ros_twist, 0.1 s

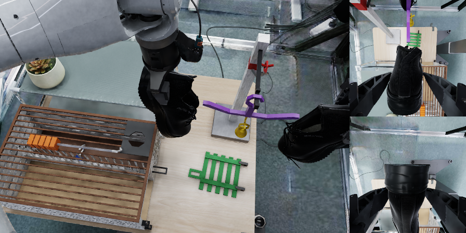R 425 -288 347, -1 4 -100, -100 1 1, 75. L 432 102 393, -1 -11 -99, -100 1 0, 72. Camera 86 33 928, 45 7 -89, 15 -99 0

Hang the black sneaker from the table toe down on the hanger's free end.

right_twist: {linear: {x: 0.000, y: 0.000, z: 0.000}, angular: {x: 0.00, y: 0.00, z: 0.00}}
right_gripper: {position: 0.034}
left_twist: {linear: {x: 0.006, y: -0.016, z: -0.045}, angular: {x: -0.01, y: -0.02, z: 0.01}}
left_gripper: {position: 0.031}
